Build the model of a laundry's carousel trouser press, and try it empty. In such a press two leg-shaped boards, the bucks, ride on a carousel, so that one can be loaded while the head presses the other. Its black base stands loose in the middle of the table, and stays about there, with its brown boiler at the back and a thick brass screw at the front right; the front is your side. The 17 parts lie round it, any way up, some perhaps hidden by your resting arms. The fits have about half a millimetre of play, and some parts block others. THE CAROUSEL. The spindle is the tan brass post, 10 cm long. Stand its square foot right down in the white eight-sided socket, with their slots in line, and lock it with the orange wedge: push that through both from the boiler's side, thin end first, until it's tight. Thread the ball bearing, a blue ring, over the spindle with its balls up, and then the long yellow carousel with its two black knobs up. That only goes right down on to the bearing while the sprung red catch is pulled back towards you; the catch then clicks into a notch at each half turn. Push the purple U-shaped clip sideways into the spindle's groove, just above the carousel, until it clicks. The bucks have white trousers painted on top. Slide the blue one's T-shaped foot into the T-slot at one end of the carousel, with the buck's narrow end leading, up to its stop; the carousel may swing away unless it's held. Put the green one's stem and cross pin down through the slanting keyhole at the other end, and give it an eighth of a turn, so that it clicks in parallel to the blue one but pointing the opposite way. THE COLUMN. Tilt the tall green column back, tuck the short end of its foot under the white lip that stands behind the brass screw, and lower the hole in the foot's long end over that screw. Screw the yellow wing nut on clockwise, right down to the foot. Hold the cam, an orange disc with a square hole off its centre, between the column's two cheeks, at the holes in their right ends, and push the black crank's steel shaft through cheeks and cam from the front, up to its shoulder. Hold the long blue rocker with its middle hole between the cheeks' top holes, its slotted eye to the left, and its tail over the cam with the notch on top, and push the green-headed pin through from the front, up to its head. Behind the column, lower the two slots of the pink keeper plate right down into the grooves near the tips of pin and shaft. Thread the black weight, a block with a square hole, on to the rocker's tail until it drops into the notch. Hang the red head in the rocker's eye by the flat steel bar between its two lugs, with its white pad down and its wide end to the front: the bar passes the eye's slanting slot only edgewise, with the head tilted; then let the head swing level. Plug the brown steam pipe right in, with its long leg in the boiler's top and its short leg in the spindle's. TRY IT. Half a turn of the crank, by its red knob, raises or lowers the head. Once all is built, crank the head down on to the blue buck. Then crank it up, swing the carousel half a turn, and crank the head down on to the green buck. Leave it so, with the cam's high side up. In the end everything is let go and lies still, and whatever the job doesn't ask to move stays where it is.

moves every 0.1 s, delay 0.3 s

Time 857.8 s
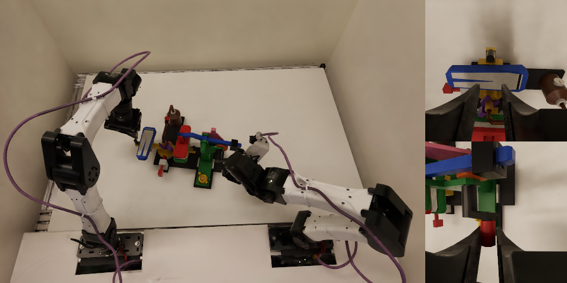C560 R507706347481564575589543486016 L428702375476597505509498600028

R494489500497499479500
R491490500498499486500
R488490500499499489500
R486491501499499492500
R485492501499499494500
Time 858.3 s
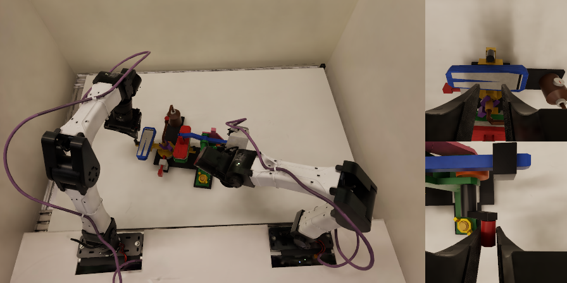C560 R506703347505570571599507485016 L428702375476597504509498600028

R485495501499500497500
R485496501500500498500
R486497501
R486498501
R488499501
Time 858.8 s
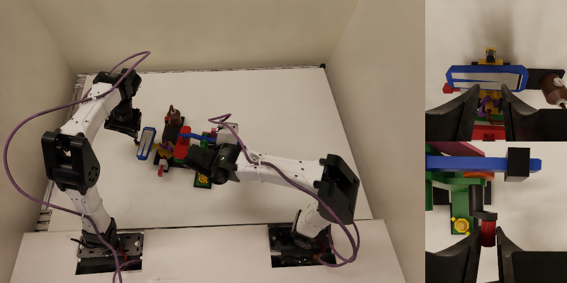C560 R504701348512570570599497486016 L428702375476597504509498600028

R489499501
R490499501
R490499501
R489499501
R490500500
R494501500
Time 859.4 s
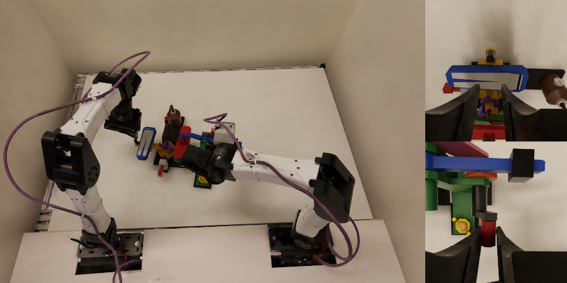C560 R503700348513570571599496486016 L428702375476597504509498600028

R498502499
R499502499
R500502499
hold
hold
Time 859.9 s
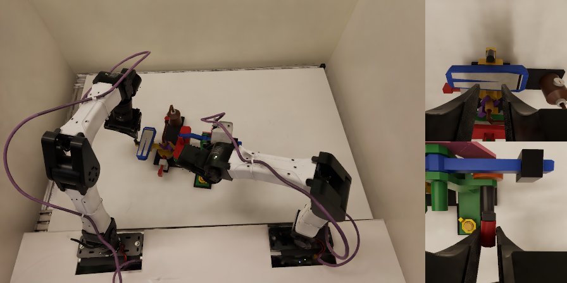C560 R500700348512569571599498486016 L428702375476597504509498600028

R500502499
R500502499
R500502499
R501502499
R501502499
R501502499
R501502499
R502502499
R502502499
R502502498
R502502498
R502502498
R503502498
R501501499499500499520
R500501500500500500520
R500496496500500500515
